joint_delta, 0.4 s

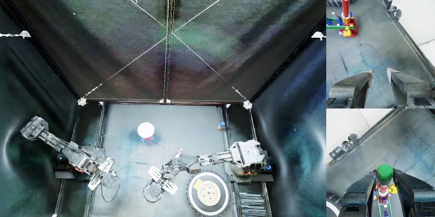R joints 9 15 -14 23 59 -47, -159 50 231, -42 41 -81, 65 76 6, 23. L joints -31 -43 43 1 57 0, -120 252 223, -27 -47 -84, -86 51 -1, 22. Camera -213 27 1238, 44 -1 -90, 1 -100 2

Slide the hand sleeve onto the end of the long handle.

R499496511502494495477 L500500500500500500501
